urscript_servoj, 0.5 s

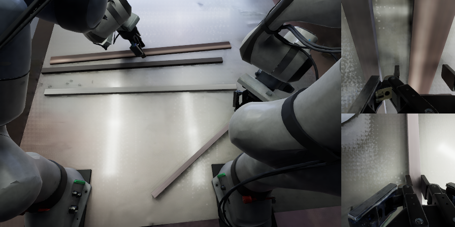R joints -31 2 12 -164 20 140 13, 233 -328 24, -30 36 -88, 77 63 -1, 19. L joints -41 39 25 -108 -64 137 113, 599 39 20, 3 -41 -91, 99 10 -1, 67. Camera -124 -38 706, 49 -4 -87, -5 -100 2
servoj([-0.5463, 0.0297, 0.2140, -2.8628, 0.3550, 2.4381, 0.2313]) # right
rq_move(200) # right
servoj([-0.7215, 0.6835, 0.4420, -1.8850, -1.1090, 2.3946, 1.9690]) # left
rq_move(62) # left

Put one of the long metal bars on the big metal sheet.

servoj([-0.5451, 0.0498, 0.2164, -2.8592, 0.3688, 2.4556, 0.2245]) # right
rq_move(255) # right
servoj([-0.7194, 0.7043, 0.4405, -1.8632, -1.1125, 2.3974, 1.9691]) # left
rq_move(61) # left
